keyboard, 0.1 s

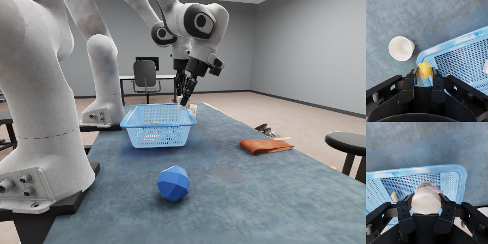R 2 133 693, -37 93 -1, 0 -1 -100, 49. L -14 131 907, -4 100 6, -27 5 -96, 26. Camera 294, 0 30 95, 100 0 0

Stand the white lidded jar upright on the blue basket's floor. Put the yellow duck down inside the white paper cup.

R> a11 f3 w7 q1 x39 L> d5 r1 w4 q2 x26
